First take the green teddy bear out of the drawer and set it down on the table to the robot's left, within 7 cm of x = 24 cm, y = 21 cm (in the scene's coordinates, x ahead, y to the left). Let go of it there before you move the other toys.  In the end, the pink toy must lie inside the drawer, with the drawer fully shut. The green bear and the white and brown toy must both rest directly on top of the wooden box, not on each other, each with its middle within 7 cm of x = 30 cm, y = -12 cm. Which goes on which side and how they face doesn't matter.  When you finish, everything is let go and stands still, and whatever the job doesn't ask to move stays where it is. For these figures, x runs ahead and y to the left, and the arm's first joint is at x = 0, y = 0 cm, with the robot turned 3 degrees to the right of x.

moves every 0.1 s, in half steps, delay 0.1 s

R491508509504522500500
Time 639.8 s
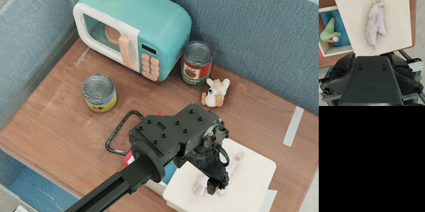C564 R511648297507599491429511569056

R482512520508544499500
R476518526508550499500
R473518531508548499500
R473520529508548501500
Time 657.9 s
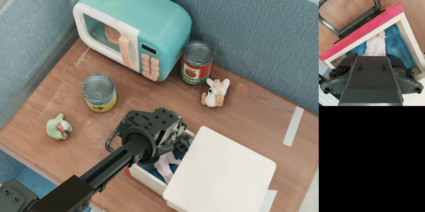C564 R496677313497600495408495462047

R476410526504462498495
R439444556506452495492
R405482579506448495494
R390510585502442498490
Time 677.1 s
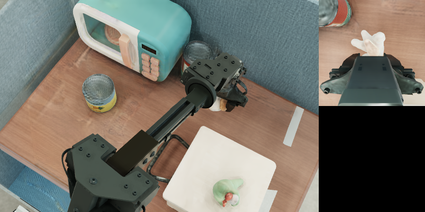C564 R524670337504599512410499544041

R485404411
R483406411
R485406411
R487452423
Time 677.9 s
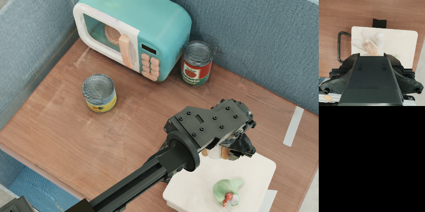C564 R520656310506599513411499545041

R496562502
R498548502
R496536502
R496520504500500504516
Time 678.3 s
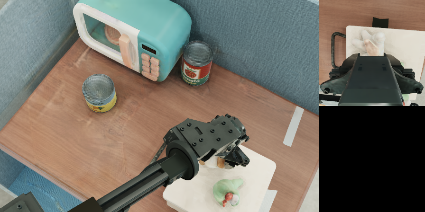C564 R520664310506599513411499545041

R496512504500500504516
R498508502500500502510
R498506502
R498508502
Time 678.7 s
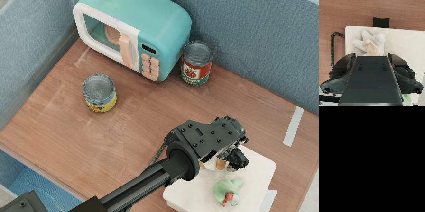C564 R519665310505599513411498545055

R498508502
R498506502
R498504502
hold
hold
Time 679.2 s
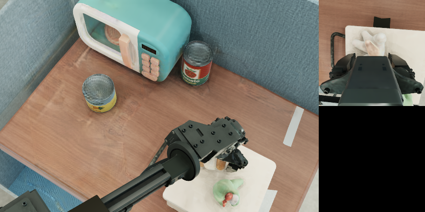C564 R519665310504599514411498545055

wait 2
R500478498
R497456494
R497432492
R501414494
R504424496
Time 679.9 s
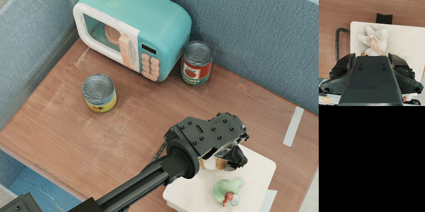C564 R518657309501599512410496544055

R504440498
R504466498
R504480498
R502488496
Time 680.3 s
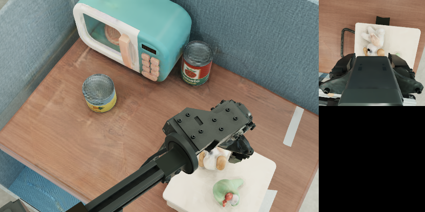C564 R518651309502599513410496543055

R502490498
R502490498
R502490498
R502492498
R502494498
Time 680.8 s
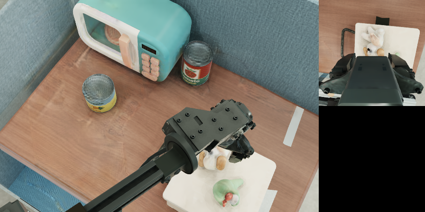C564 R518650309502599513410496543055

hold
hold
hold
hold
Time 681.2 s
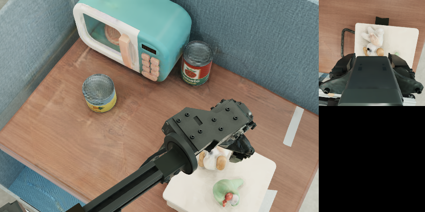C564 R518650309503599514410496544055

hold
hold
hold
hold
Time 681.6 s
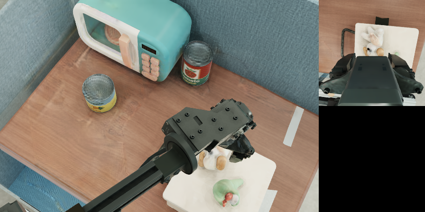C564 R518650309503599514410496544055

hold
hold
hold
hold
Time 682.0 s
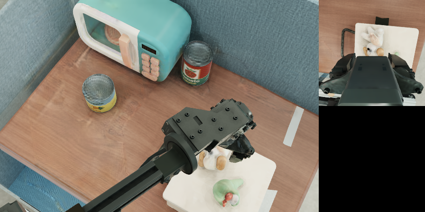C564 R518650309503599514410496544055

hold
hold
hold
hold
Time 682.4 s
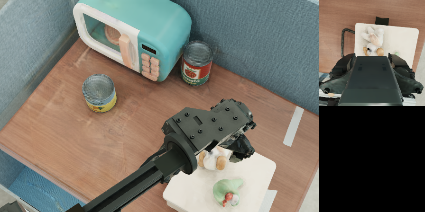C564 R518650309503599514410496544055

done
